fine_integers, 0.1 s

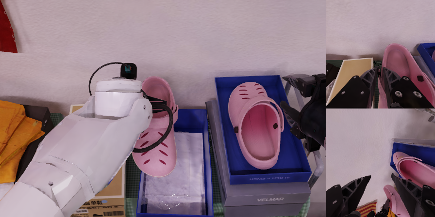R 650 -194 316, 88 29 -37, -36 -7 -93, 60. L 717 105 201, 68 -4 -74, -4 -100 1, 14. Camera 177 40 861, 62 0 -78, 1 -100 0
65033,-19425,31648,-16187,12274,-7865,5959,71676,10528,20129,29003,-520,11309,1436

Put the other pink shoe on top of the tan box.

65040,-19410,31658,-16177,12266,-7878,5992,71269,14269,20173,29224,-366,10826,0
